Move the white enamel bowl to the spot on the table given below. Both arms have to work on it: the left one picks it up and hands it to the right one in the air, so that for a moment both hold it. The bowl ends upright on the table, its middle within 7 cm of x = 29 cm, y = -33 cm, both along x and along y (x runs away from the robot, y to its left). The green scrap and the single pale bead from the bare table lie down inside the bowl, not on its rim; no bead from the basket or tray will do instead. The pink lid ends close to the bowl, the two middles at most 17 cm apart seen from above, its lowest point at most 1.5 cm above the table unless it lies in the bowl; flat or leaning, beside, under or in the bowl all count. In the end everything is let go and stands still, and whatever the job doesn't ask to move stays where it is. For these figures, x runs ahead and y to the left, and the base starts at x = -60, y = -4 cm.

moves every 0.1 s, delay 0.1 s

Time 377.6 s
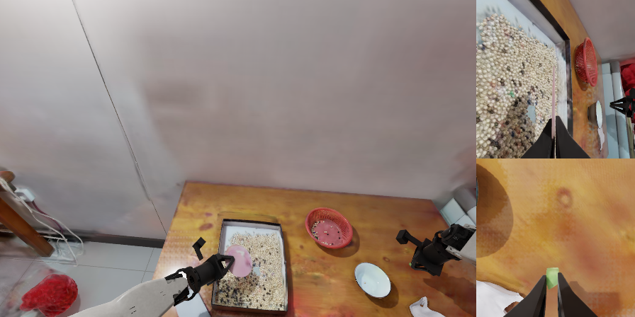C542 R652703340494599510570497571010e663586246 L500695343573539557549413496002e393623244 E500542

R476501493502510502500e501506488 L537500489
R476503491502510502500 L535500489e519516496
R474506486500509503500 L536500489e520517495
R475504489500510502500 L537503486498501500500
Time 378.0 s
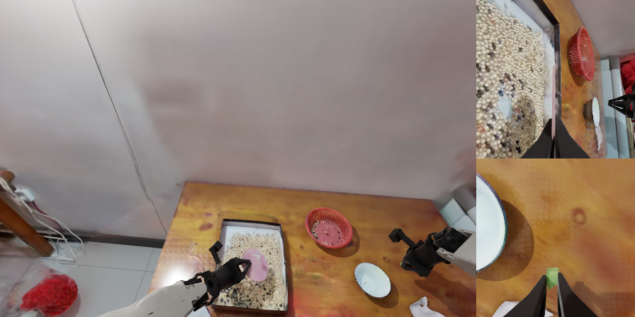C542 R643703339492599514579497561010e664588243 L514695340573539557549413497002e399628244 E500542

R477501493501510502500 L536502487
R476501493502509502500 L537499489
R476502492502510502500 L537498491
R476503489501509503500 L536499490e524515496
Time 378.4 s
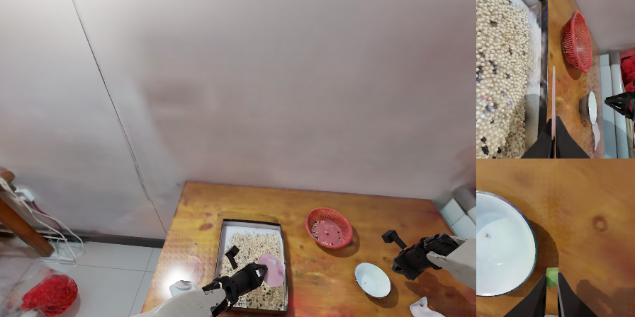C542 R634702338492598519587498549010e664590240 L527696336573540555549413498002e407633244 E500542

R475505489500509503500 L537500489e526516494
R475505492501509502500 L537502487
R475505493501509502500 L536502488498500500500
R471512492501508503500 L521501493
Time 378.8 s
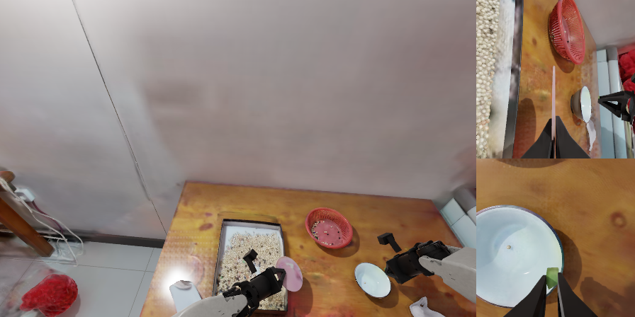C542 R626703335493597522594499535010e663592238 L543695331574540555549413498002e416638244 E500542

R474516493501507503500e494510502 L506500498
R477517493501506502500e494509503 L497502501
R486513497501504501500 L494504502
R492509503 L495503502
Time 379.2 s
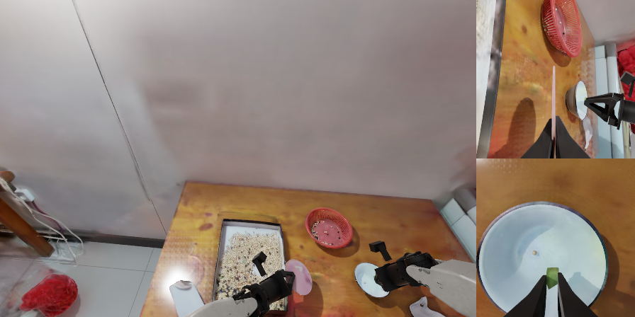C542 R619709332493597523596501528010e662595238 L547694330574540554548412498002e419640244 E500542

R496510502 L495503501
R499510500 L496502501
R498510500 L497501501
R497510498
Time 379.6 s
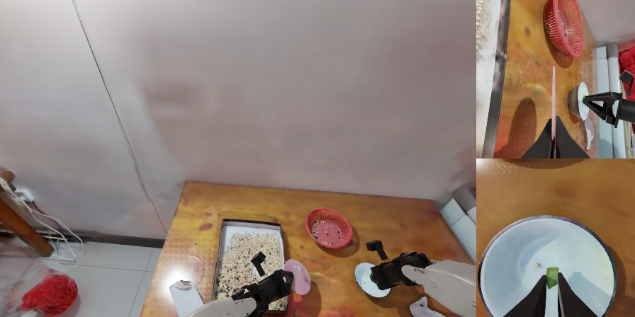C542 R618711334492596525597501526010e660597239 L546695330574540554549413498002e419640244 E500542

R496510498
R496509498
R497506499
R497503499e500498504
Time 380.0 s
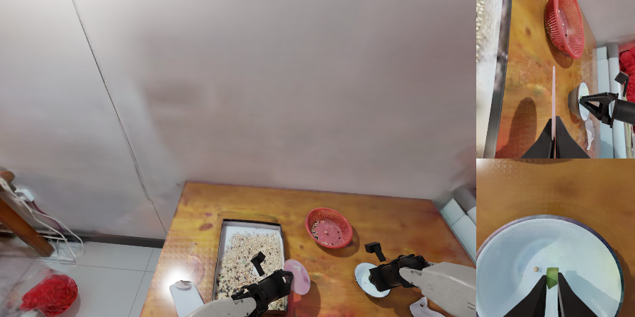C542 R618714333492597525597501526010e659599239 L546695330574540554549413498002e419640244 E500542

R498502499e500497504
hold
R500497505
R500498504
